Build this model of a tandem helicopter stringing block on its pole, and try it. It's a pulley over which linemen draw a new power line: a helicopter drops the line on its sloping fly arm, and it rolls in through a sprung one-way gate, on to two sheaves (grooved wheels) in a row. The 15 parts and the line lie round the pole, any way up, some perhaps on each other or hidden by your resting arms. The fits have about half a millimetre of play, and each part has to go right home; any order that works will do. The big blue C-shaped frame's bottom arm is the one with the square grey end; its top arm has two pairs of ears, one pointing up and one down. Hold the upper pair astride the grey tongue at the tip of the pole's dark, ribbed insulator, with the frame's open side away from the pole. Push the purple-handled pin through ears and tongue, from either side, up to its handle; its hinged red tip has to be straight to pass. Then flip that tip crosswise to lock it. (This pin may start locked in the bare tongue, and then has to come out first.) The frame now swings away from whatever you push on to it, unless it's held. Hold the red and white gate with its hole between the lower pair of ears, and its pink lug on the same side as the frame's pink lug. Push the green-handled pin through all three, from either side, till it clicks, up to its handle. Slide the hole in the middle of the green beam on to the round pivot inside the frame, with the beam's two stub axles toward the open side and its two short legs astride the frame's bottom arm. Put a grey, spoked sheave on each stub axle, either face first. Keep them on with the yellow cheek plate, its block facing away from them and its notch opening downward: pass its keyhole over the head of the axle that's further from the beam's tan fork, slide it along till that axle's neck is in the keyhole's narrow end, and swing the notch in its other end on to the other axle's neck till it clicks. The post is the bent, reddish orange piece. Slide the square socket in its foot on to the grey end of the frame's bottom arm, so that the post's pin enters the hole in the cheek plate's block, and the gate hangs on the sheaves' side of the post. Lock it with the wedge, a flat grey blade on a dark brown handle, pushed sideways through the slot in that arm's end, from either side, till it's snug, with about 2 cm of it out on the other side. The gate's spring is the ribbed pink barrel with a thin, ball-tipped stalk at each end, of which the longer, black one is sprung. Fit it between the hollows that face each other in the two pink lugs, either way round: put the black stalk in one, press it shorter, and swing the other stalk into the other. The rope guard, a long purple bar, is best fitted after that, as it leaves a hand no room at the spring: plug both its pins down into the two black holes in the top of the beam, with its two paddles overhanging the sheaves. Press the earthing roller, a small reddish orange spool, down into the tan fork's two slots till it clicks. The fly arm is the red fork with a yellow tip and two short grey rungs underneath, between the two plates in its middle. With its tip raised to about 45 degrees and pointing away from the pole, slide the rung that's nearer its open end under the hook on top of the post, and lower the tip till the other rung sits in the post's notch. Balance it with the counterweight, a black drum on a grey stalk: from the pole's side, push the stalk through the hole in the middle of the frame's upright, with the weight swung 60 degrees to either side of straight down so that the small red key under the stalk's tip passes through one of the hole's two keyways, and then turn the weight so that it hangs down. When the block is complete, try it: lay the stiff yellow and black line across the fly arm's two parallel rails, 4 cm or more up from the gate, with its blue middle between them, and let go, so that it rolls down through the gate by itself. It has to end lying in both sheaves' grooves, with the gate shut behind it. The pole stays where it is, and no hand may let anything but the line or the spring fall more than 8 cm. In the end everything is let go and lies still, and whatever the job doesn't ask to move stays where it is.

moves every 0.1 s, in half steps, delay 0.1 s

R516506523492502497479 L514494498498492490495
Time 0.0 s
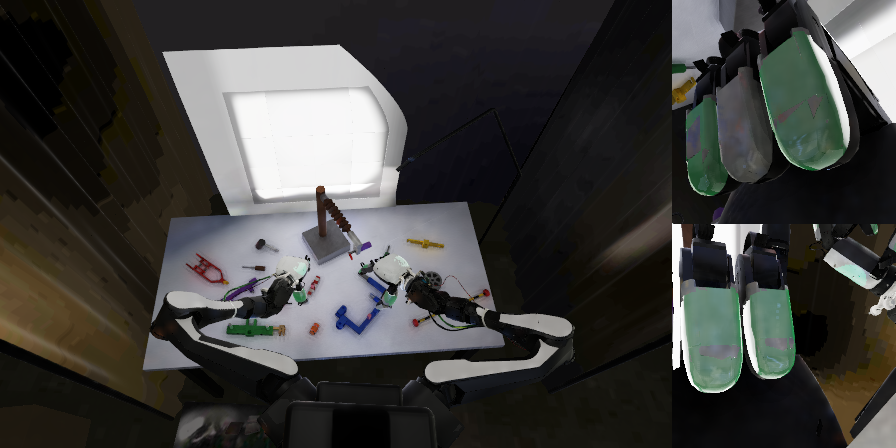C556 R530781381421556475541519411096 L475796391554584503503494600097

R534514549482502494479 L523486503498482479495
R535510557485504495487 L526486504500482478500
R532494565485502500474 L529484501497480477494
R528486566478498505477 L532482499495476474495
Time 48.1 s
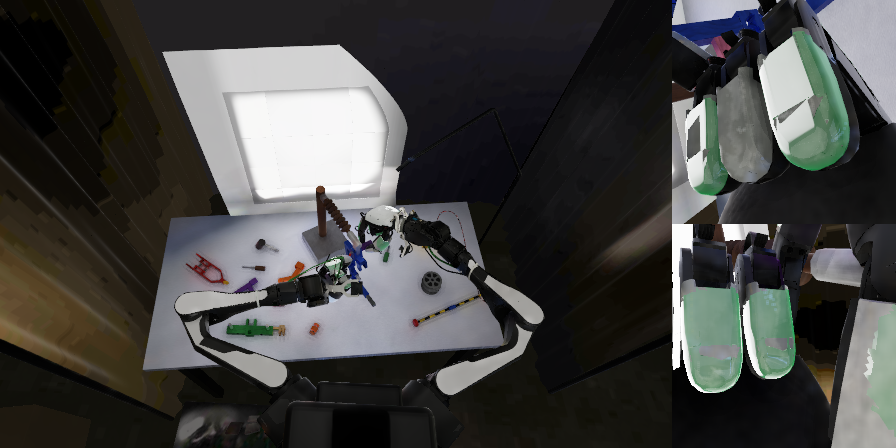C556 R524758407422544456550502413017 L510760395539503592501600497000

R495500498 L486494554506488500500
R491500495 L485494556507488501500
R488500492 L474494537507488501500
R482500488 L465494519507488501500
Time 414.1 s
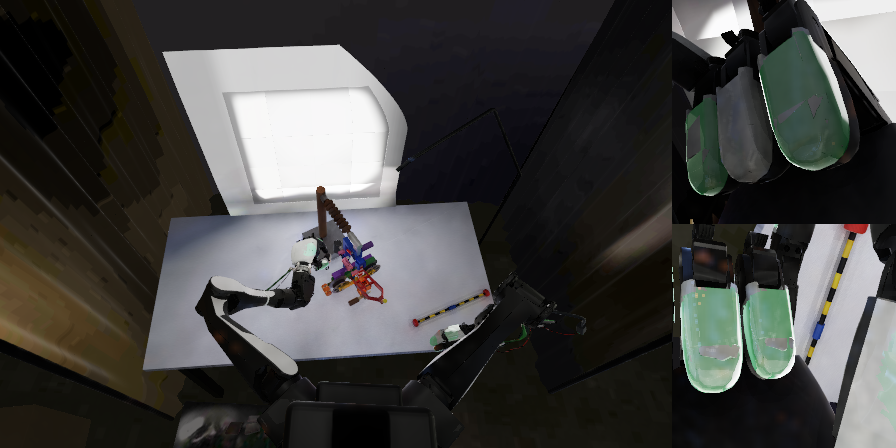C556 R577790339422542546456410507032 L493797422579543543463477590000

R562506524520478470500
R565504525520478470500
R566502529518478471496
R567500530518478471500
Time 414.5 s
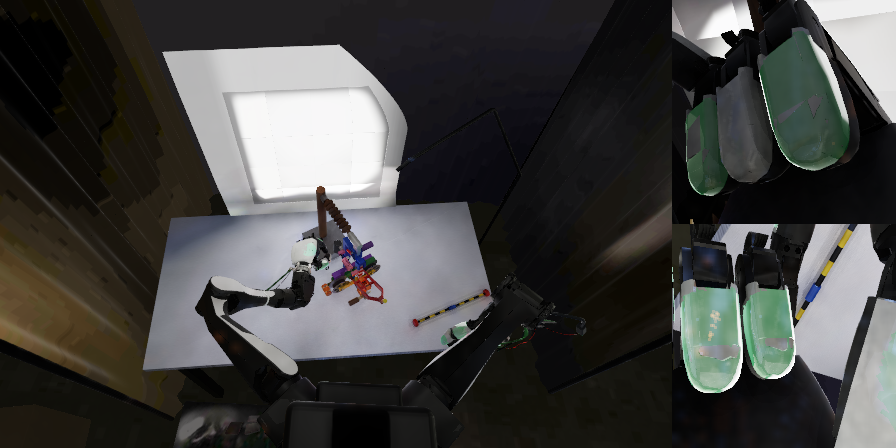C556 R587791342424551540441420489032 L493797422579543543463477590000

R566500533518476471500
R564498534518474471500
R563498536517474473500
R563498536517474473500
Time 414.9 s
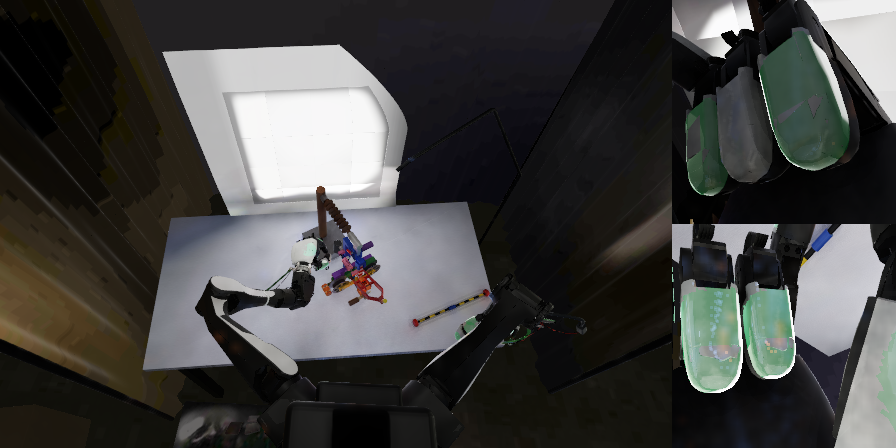C556 R600792348428561533431435469032 L493797422579543543463477590000

R562498539515472474500
R560496540515472474500
R557498543516472476500
R555498544514470477500
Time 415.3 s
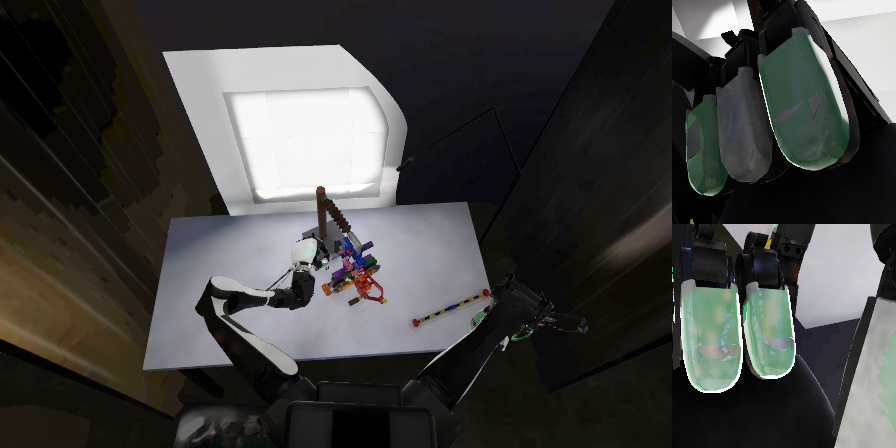C556 R612791355435571526428452449032 L493797422579543543463477590000

R553500543512470477500
R551502544512470477500
R548504543510468478500
R546508543510468478500
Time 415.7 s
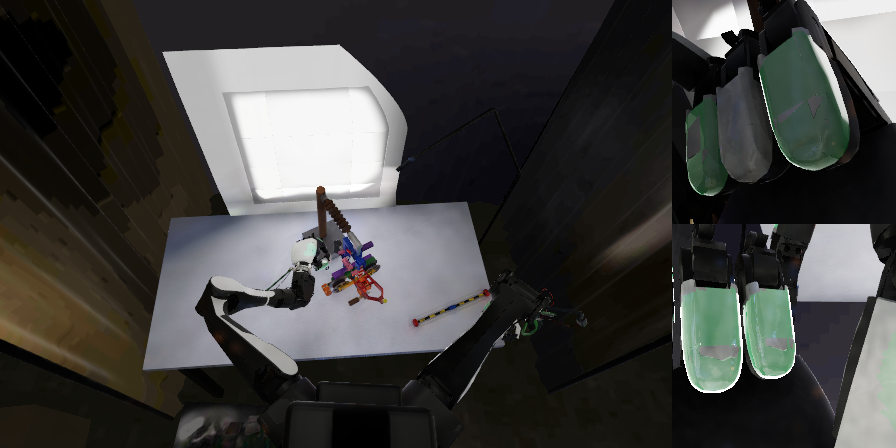C556 R622790364442579520435469431032 L493797422579543543463477590000

R544512542509468479500
R541514541507466480500
R534520540507466482500
R532524539508464484500
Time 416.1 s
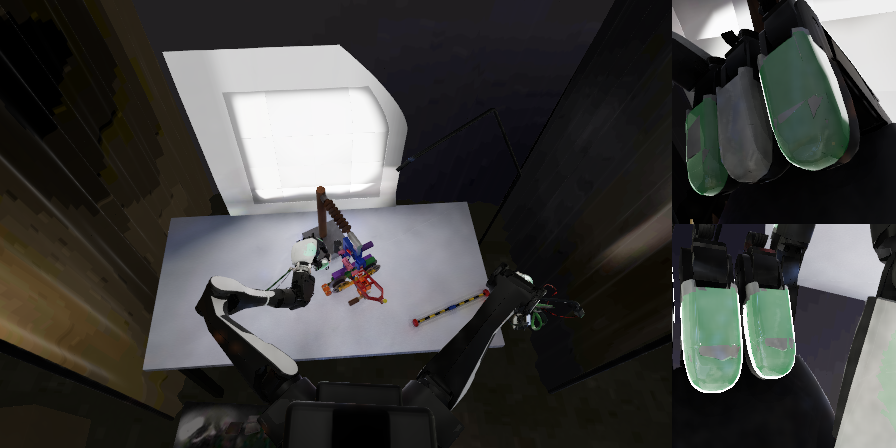C556 R630791373450586513449483415032 L493797422579543543463477590000

R526530535505464485500
R528534530505464485500
R519540529504464490500
R518544523503462488500
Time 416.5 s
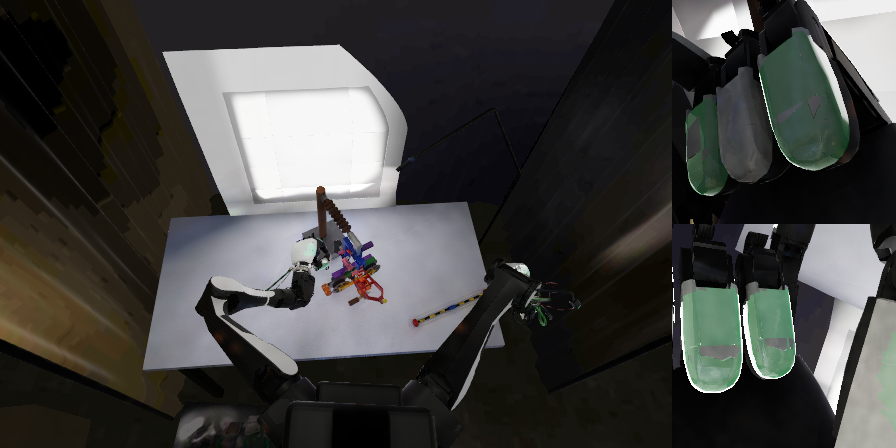C556 R635794382458590506472494404032 L493797422579543543463477590000

R513552516502462490500
R509556511501462493500
R506562504500462496500
R504566498500462496500
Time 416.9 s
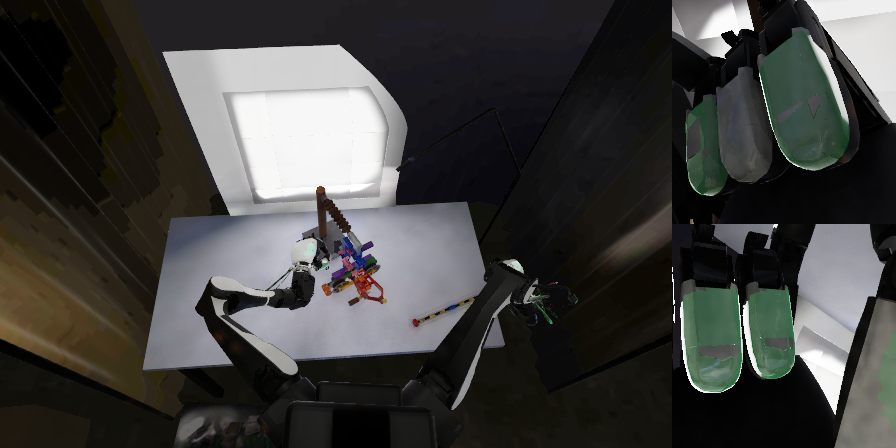C556 R637800387464593499498498400032 L493797422579543543463477590000

R499568487501464497500
R496566480500468500500
R497556477498476501500
R497546477497482503500
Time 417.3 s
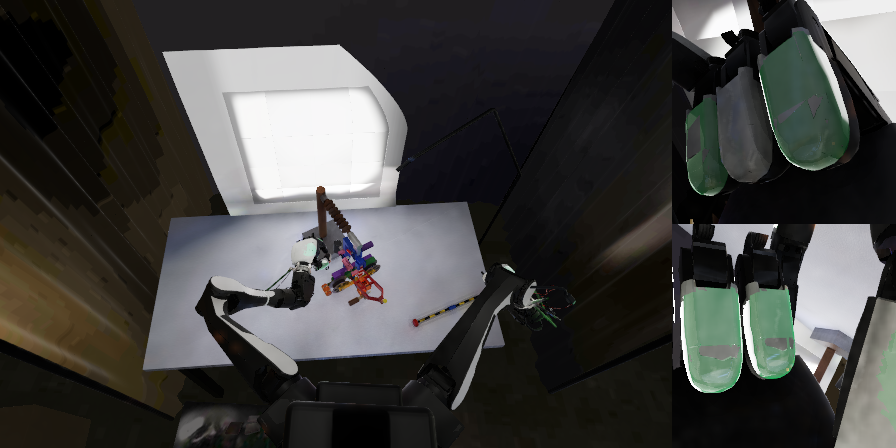C556 R637810387468595493523500403032 L493797422579543543463477590000

R496536480497486503500
R497528484499488503500
R496524486499490503500
R497522488498490501500
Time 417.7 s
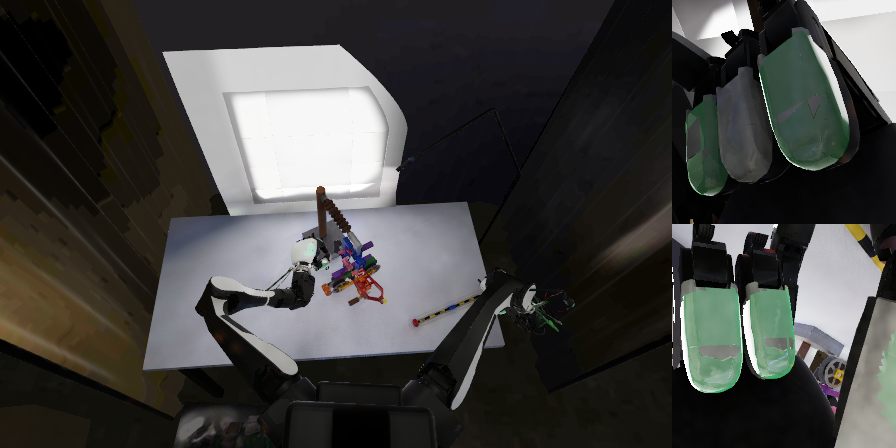C556 R636815384468594489532500405032 L493797422579543543463477590000

R497522488500492500500
R497520488501492502500
R497516488499492503500
R499512492
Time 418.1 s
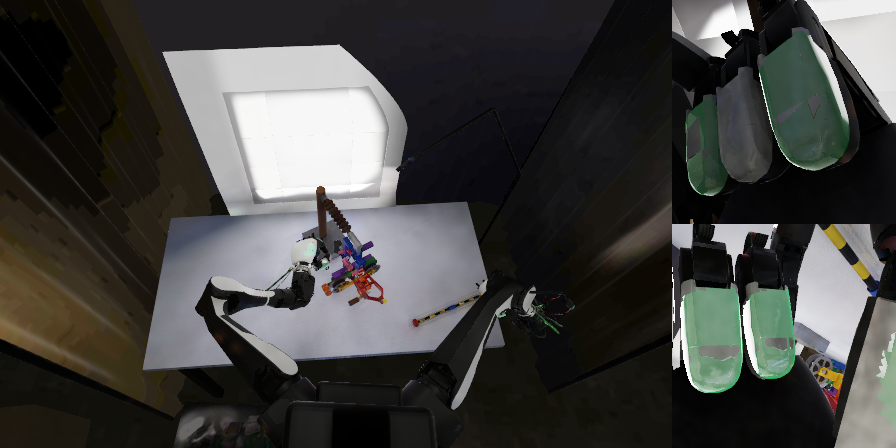C556 R636818383468594487538500407032 L493797422579543543463477590000

R500506496
hold
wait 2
L509500505
L515498509
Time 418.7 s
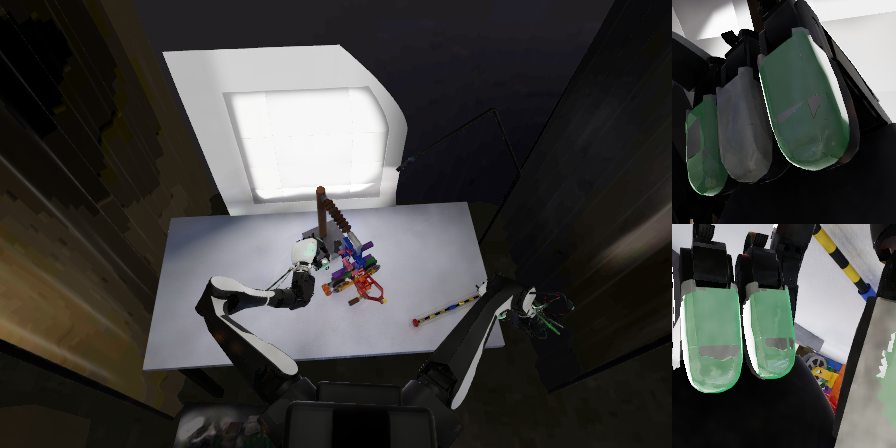C556 R636819382468594487539500408032 L493797422579543543463476590000

L512498508
L516498506
L516500506498502501500
L514500507
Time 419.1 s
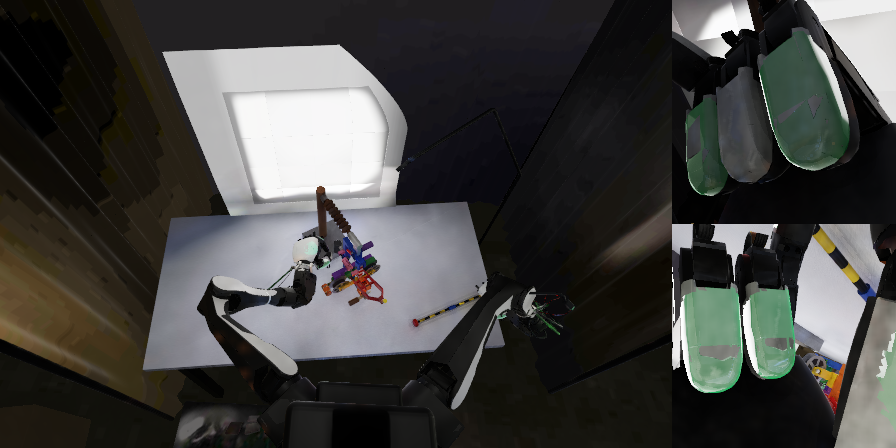C556 R636819382468594486539500408032 L494797424579543544463476590000

L511498506
L510500504
L510500504
L510500502
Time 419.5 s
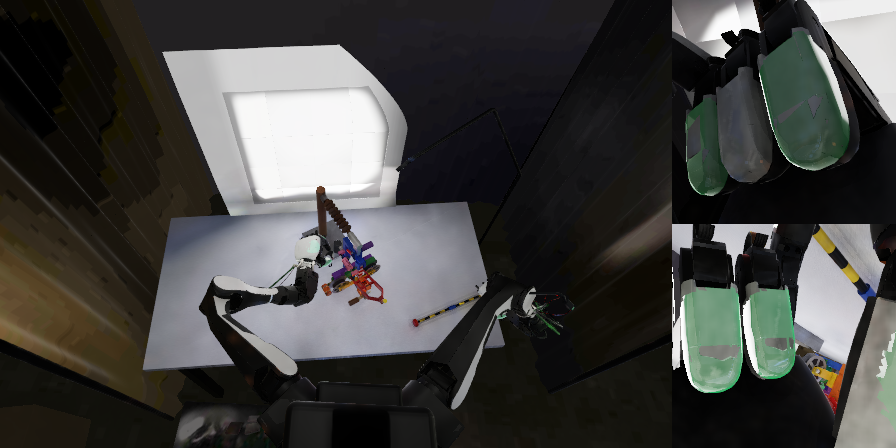C556 R636819382468594486539500408032 L496797425579544543464476590000

L510500502
L510500504
L508498503
L504498500
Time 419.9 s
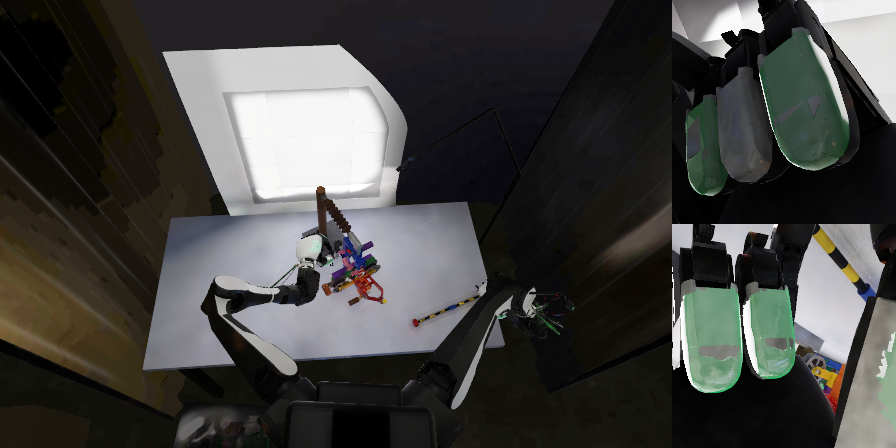C556 R636819382468594486539500408032 L497797425579544543464476590000

L504500500
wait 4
L504500500
L505500502
L505500502
L508500503
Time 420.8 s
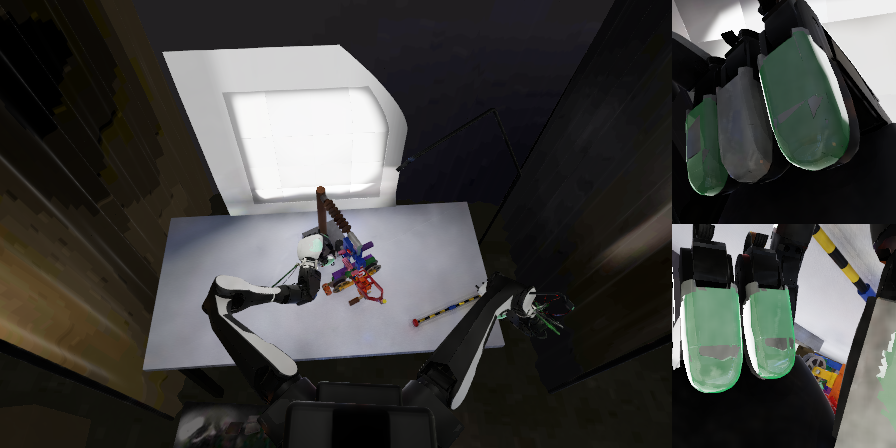C556 R636819382468594486539500408032 L498797426579544543464477590000

L505500502
hold
hold
hold
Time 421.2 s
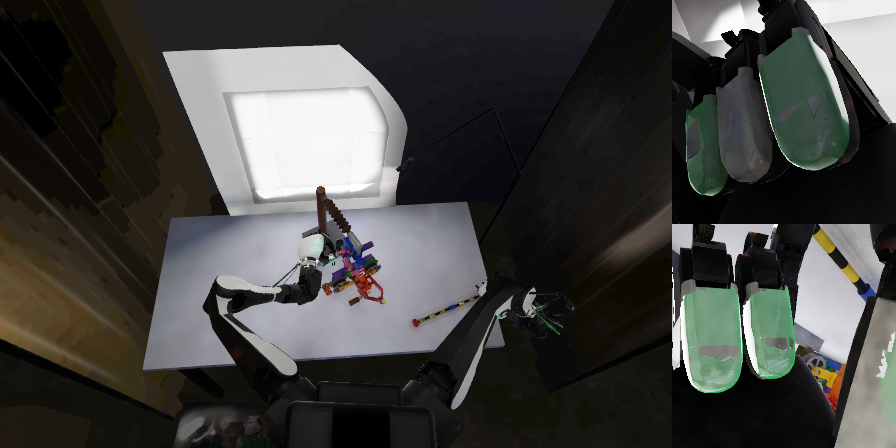C556 R636819382468594486539500408032 L499797426579544543464477590000

L503500501
L505500502
L507500501
L507500501
L505498502
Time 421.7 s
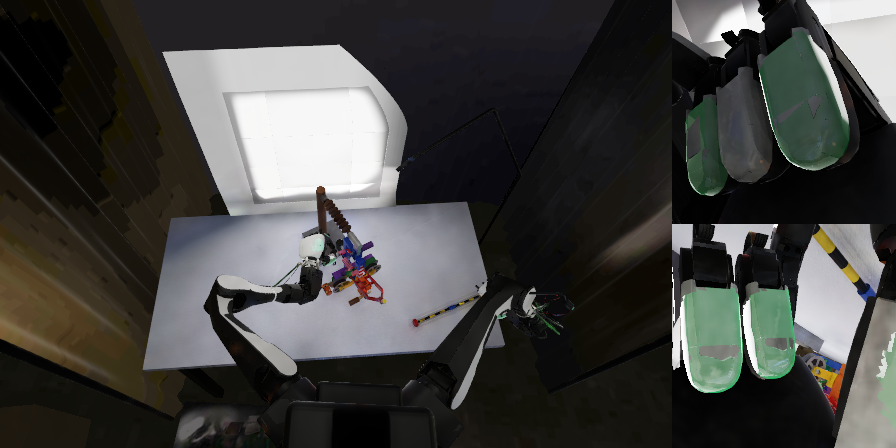C556 R636819382468594486539500408032 L499798426579544543464477590000

L503498501
hold
hold
hold
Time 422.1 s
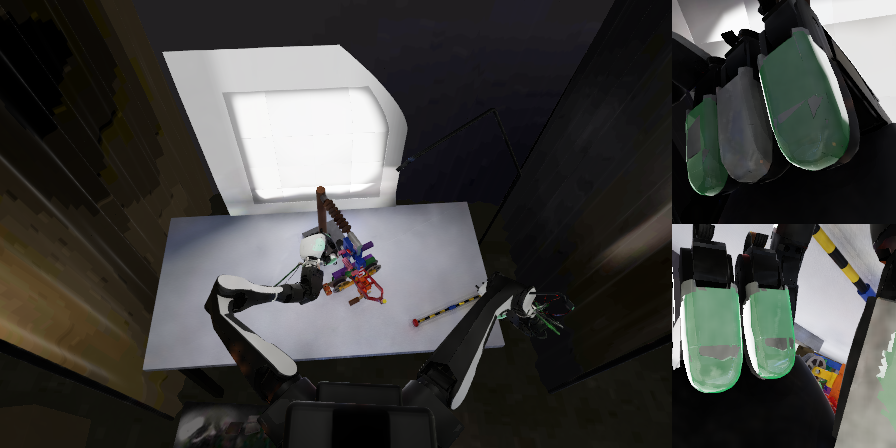C556 R636819382468594486539500408032 L500798426579544543464477590000

L487498495
L478500490
L479500491
L475502491
L478502490
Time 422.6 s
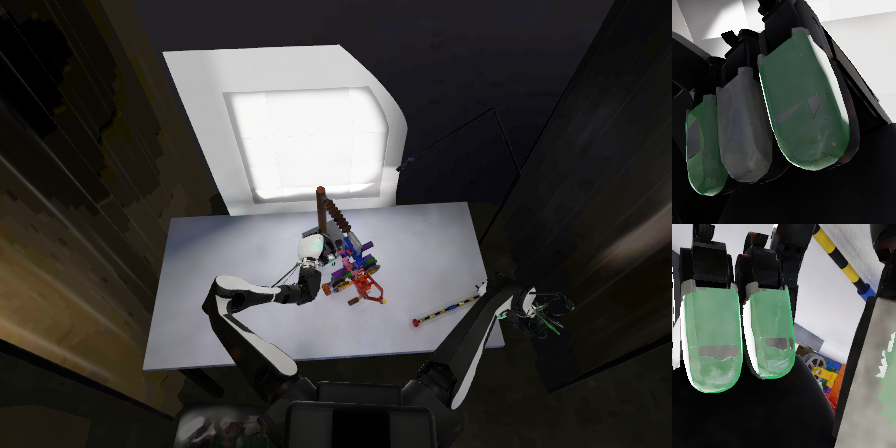C556 R636819382468594486539500408032 L498797425580543543464477590000

L476502490
L482502494
L483500496
L484500494
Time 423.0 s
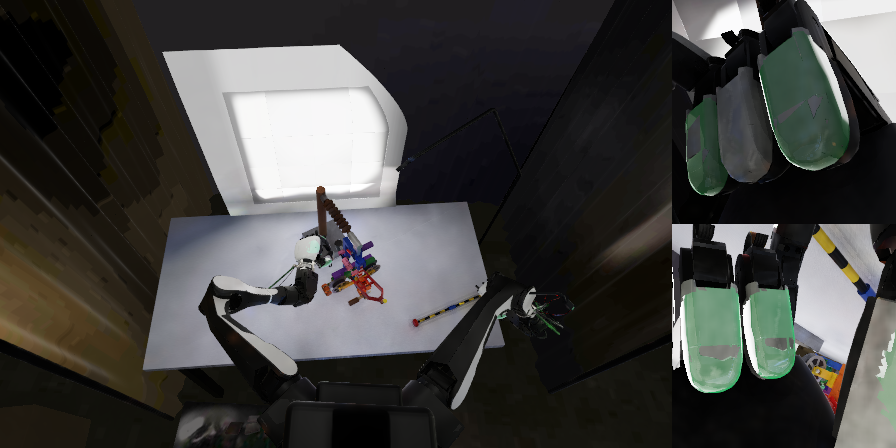C556 R636819382468594486539500408032 L496797424579543543464477590000

L481502491
L482502493
L485502495
L490500498
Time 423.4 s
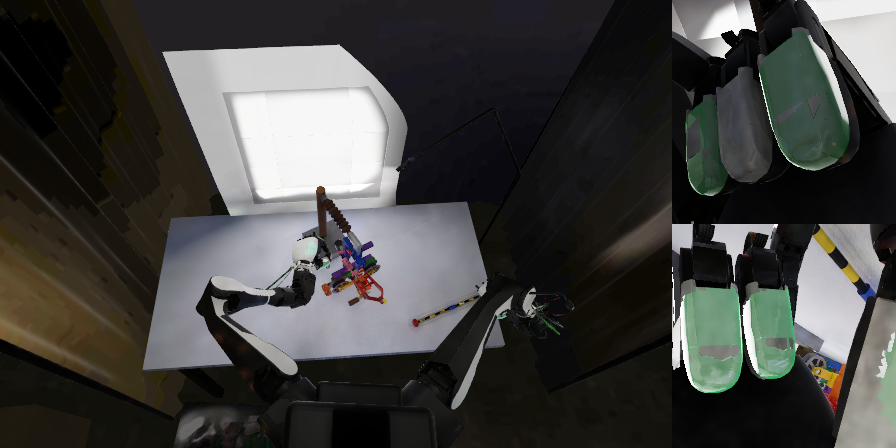C556 R636819382468594486539500408032 L494797423579543543464477590000

L493500499
L494502500
L494502500
L494502500
L496500500
hold
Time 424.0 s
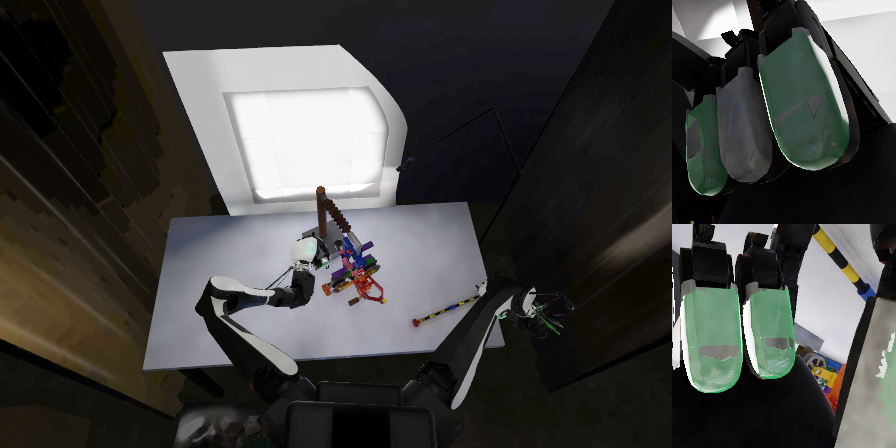C556 R636819382468594486539500408032 L493797423579543543464477590000

hold
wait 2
L511494511503510488514
L524488520507518475511
L516494523507522475521
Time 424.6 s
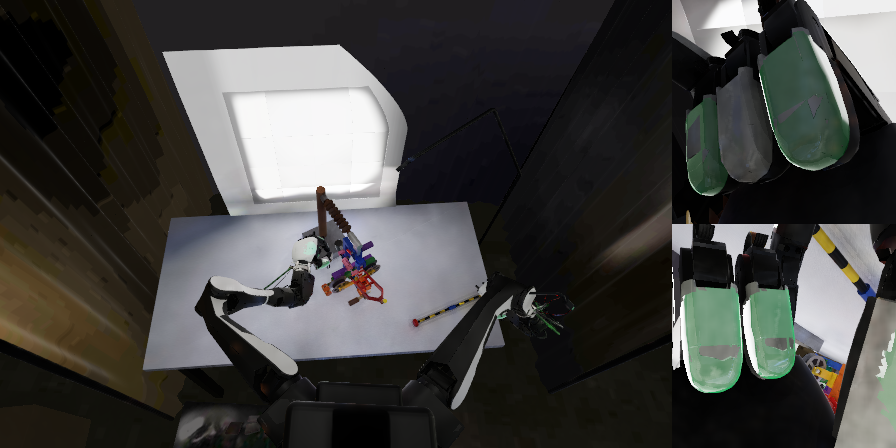C556 R636819382468594486539500408032 L496795423584536540467478592002

L509500522505522476518
L507508517497524477527
L504512514493526479523
L498514512490524482522
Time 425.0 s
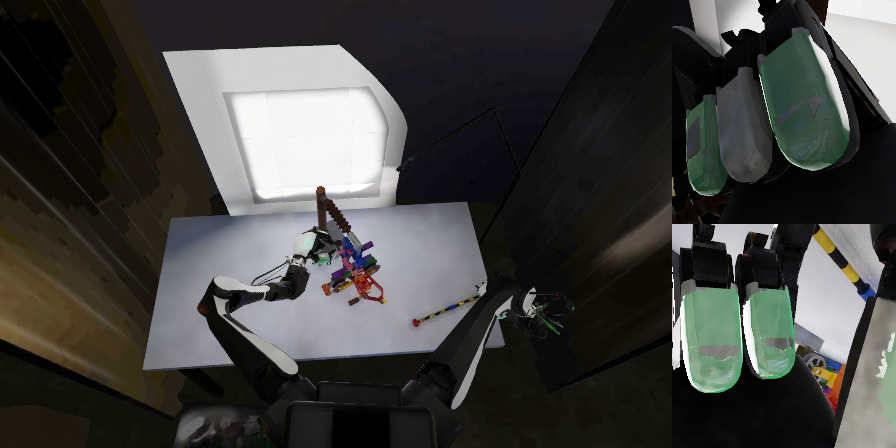C556 R636819382468594486539500408032 L499793426596516524478483596021

L495518513487522484516
L501520513481520486511
L505524513482516493508
L513518510490508498506
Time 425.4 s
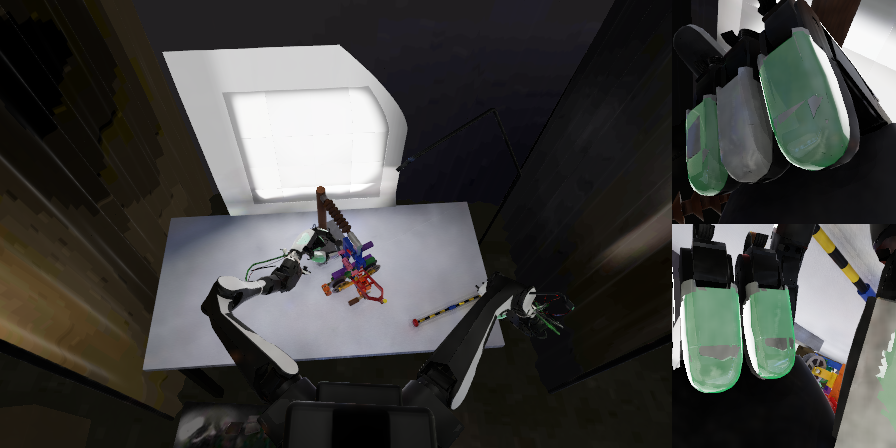C556 R636819382468594486539500408032 L499795427600505508493496600034

L518510506498502501505
L522502501499502498505
L522500501
L520500502
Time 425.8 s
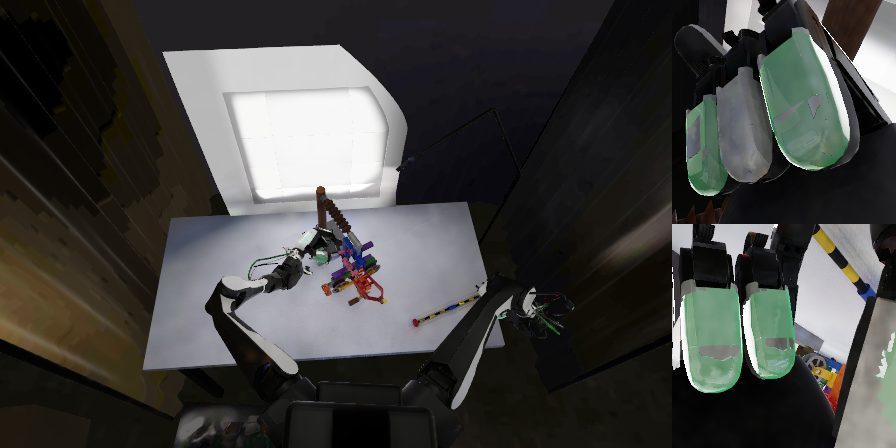C556 R636819382468594486539500408032 L501797428600504505495498600036

L520500502
L515500500
L511500500500500500494
L506500500500500500494
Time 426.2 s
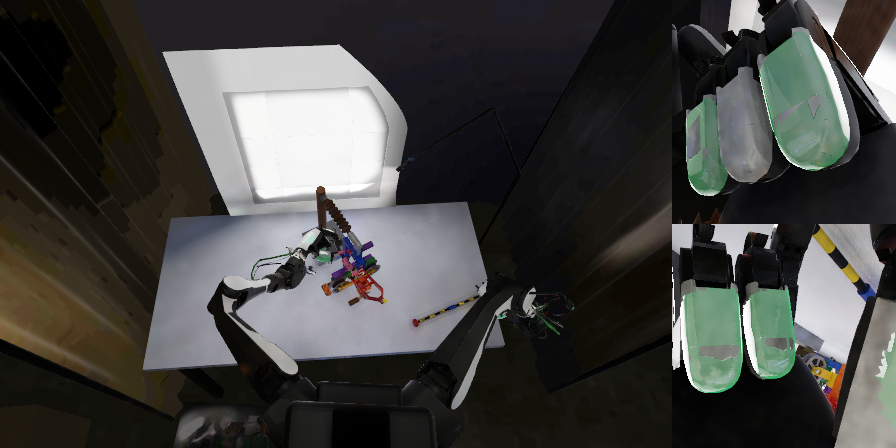C556 R636819382468594486539500408032 L504798428600505505495498600036

L504498500
L504500500
L504500500
hold
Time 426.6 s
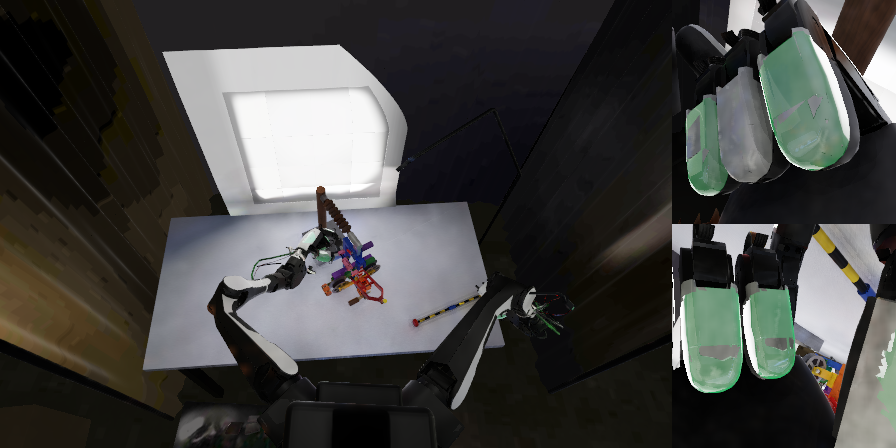C556 R636819382468594486539500408032 L504798428600505505495498600035

L503500501500500500485
L501500502500500500485
L500500500500500500490
L500500500500500500493
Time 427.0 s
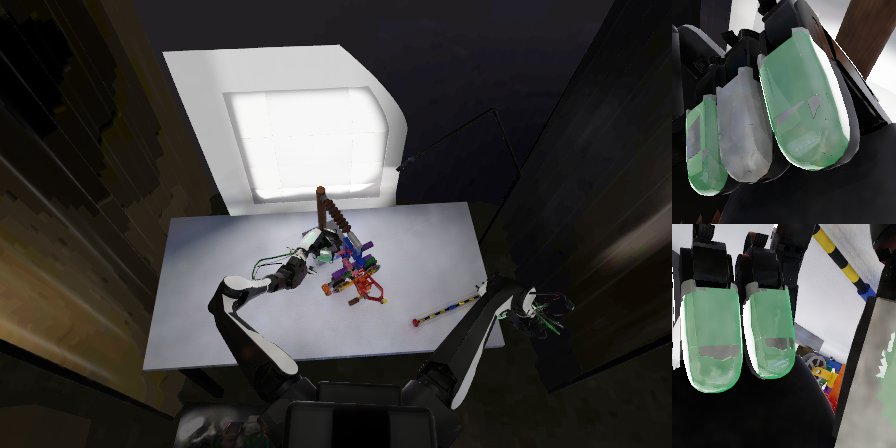C556 R636819382468594486539500408032 L505798428600504505495498600028

L500500500500500500493
L500500500500500500493
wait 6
L496500500495496509490
L490500498492492516490
L487500495487494521490
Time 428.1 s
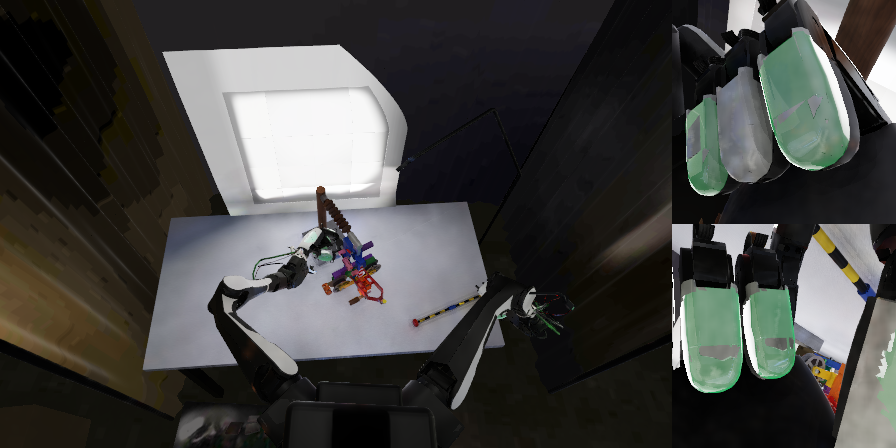C556 R636819382468594486539500408032 L505797428599508507493499600028

L488498492486494519490
L492498492491496510490
L496498495
L496498500
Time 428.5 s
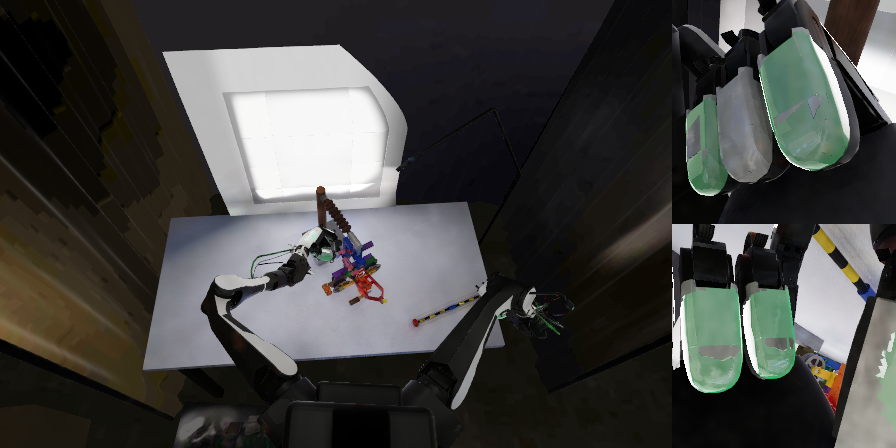C556 R636819382468594486539500408032 L503798428598519509490504599028

hold
L496498502
L496498502
L496500502
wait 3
R486496508495502513500 L498498501500500500514
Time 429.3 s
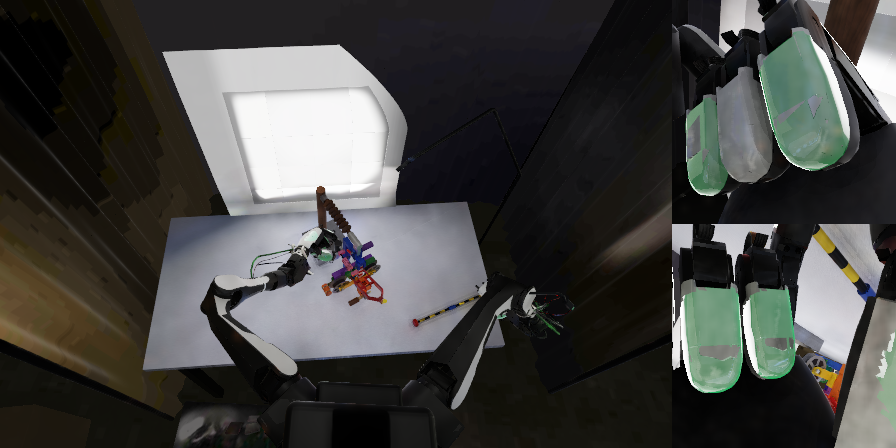C556 R636819382468594486539500408032 L503798427598519509490505599028

R469492515489502526500 L498498501500500500508
R469488524489500531500 L498500501500500500511
R470488528489498531500 L502502499501502502511
R472492527491498530500 L504502498501502502509
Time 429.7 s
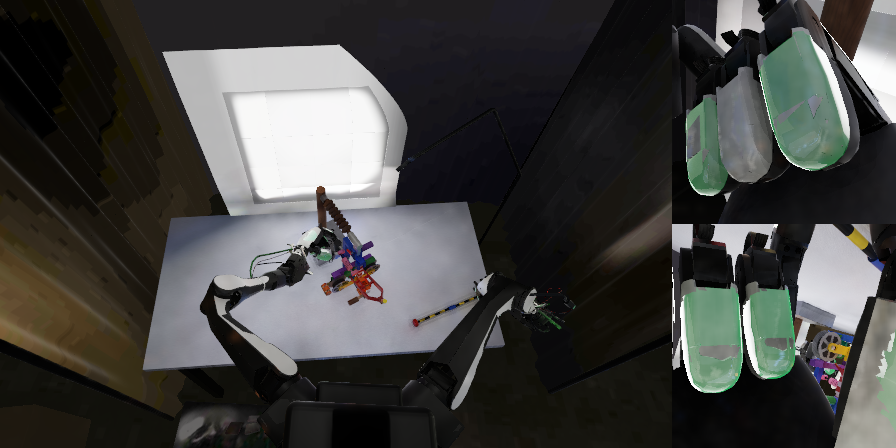C556 R630817383451584479538498407032 L502797428598518510489505599032

R470494526492498532500 L503502497500502500507
R467500520490498533500 L476498495500500500506
R468506516490498533500 L452494494500500500505
R457526505493500520500 L435490486504500516507
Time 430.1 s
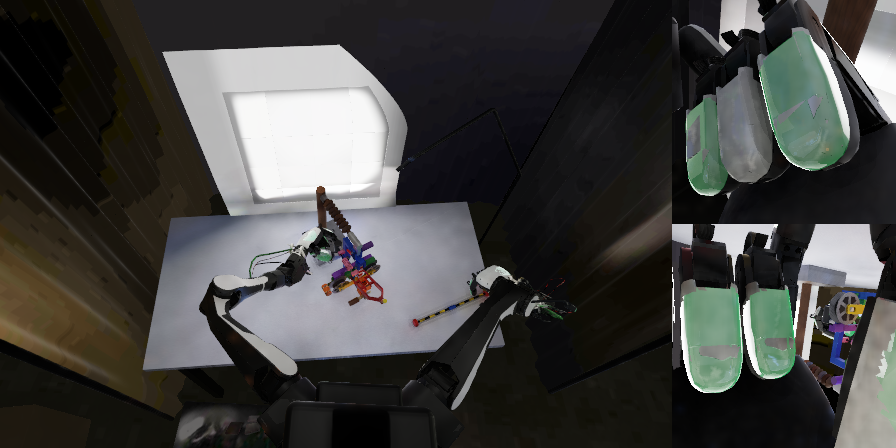C556 R624815387433569471538499408032 L501797427598517508491505599035

R443544494499500507500 L436490477508502529507
R451534488498502505500 L464488481505502517506
R459524489499502507500 L472488475504504520507
R467524490 L470488465509506531507
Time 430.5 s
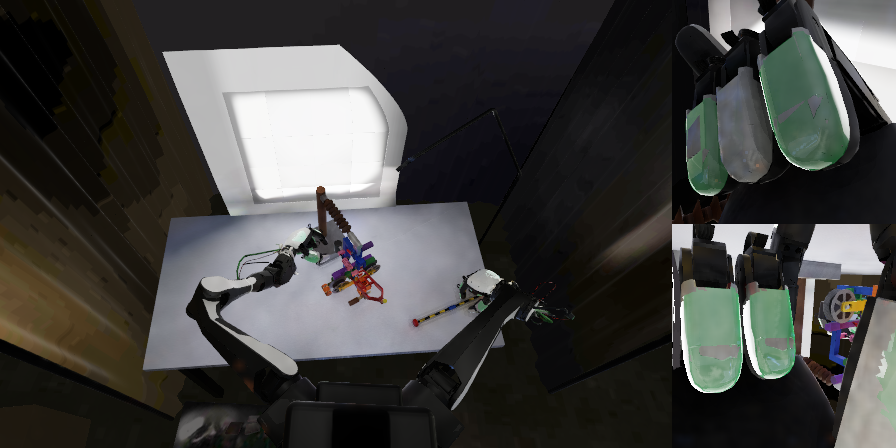C556 R616821386430564469539499408032 L491795424595531509491499600038

R479516496501500502486 L472484453508508536509
R488506498499502503486 L468478455510506535508
R496504502500502500484 L468476450510508533509
R498504501500500500491 L470478445508508534508
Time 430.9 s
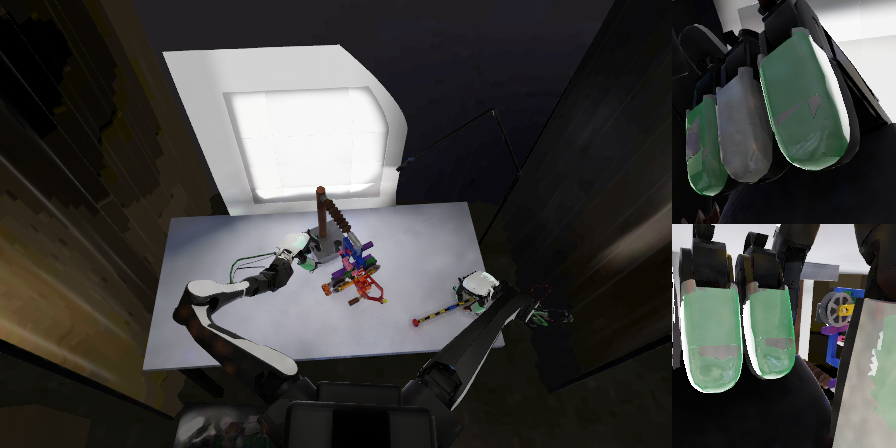C556 R613823386429564470539500408019 L485794416583555507498490599042

R497502499500500500486 L470476445508508534509
R500502500500500500489 L473474442508510534508
L475476441508512534508
L477474440507512532506
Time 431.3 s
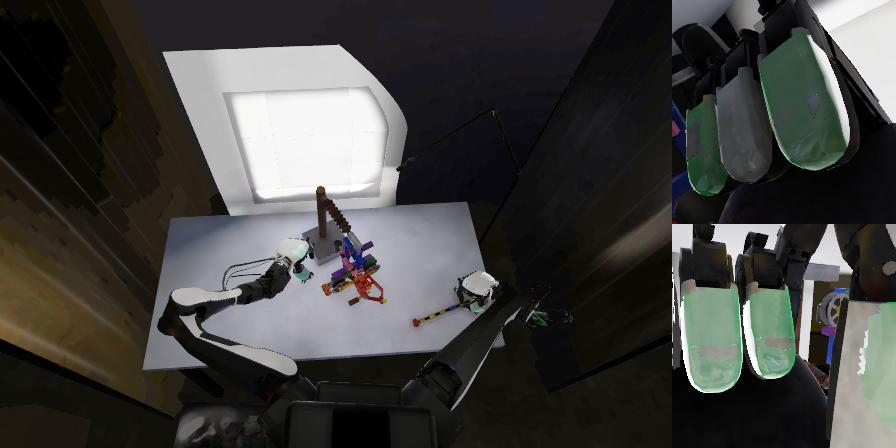C556 R613823386429564470539500408007 L478791406566575506508484598047

L478474438510512533505
L480474441509512531505
L489482459503508518505
R499492498 L495484467504506514505
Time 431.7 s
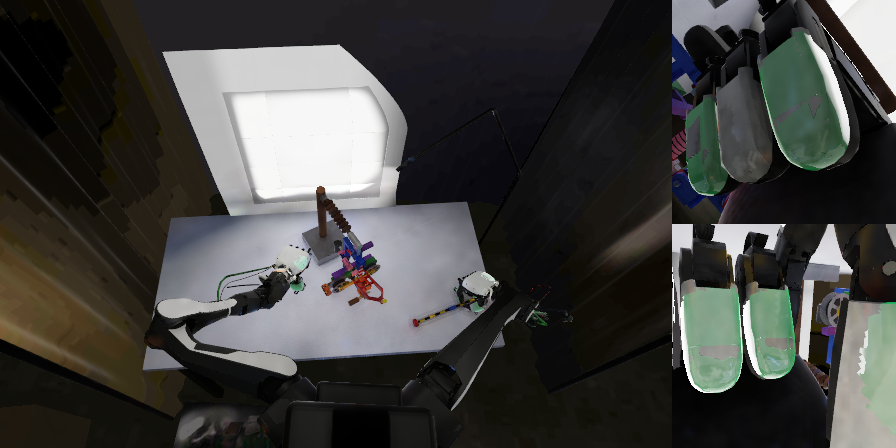C556 R613823386429564470539500408007 L474787395548587506520482596048

R499482498 L491486469505508517500
R500476500 L495486467504506514500
R502474504 L495488474503506512500
R503476507 L497490482503504507500
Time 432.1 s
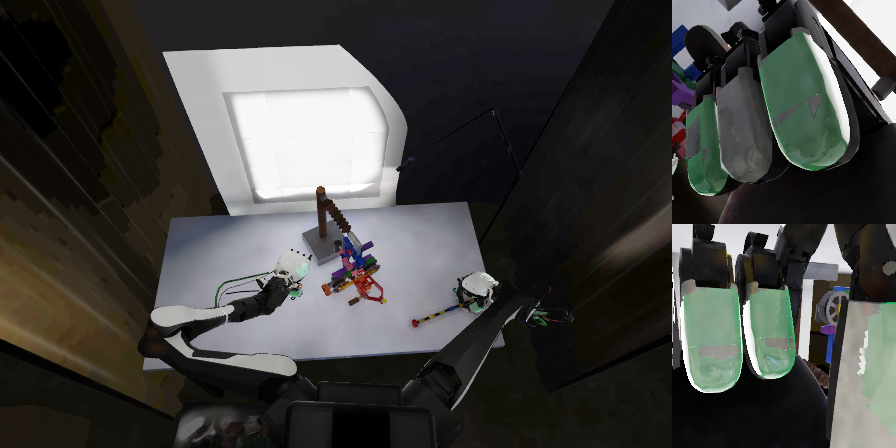C556 R612822385429563470539499408007 L472785390538592507527482595049

R502476506 L499494492
R500476506 L498498496
R500474506
R500472506
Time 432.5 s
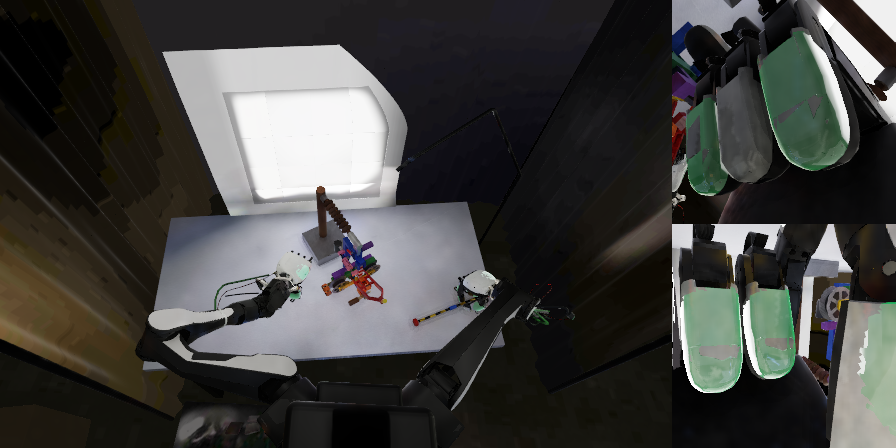C556 R612820385429564470539499408007 L472784388537593508528481594049

R502472506
R502478506
R502484506
R500490506
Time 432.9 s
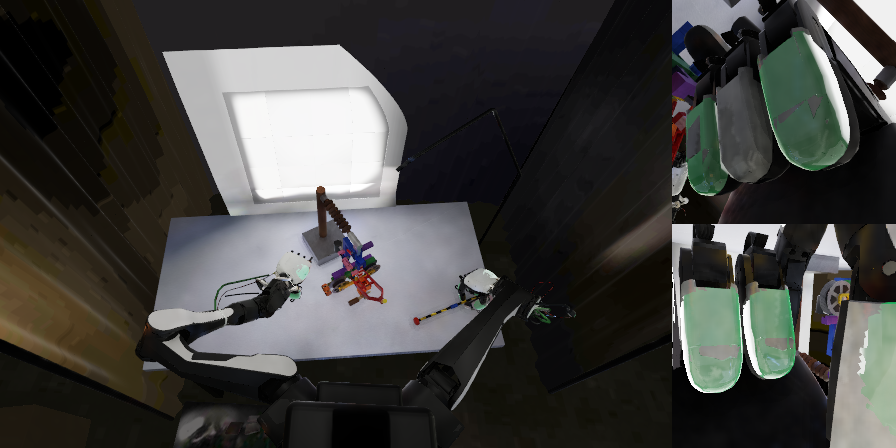C556 R613817385429564470539499408007 L472784388537593508528481594049

R500490504
R500490504
R500492504
R500494504
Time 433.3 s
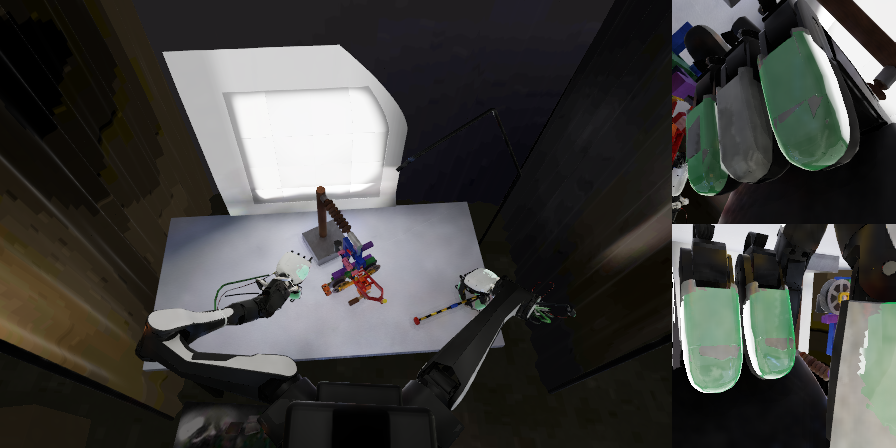C556 R613817385429564470539500408007 L472784388537593508528481594049

R500496504
hold
hold
hold
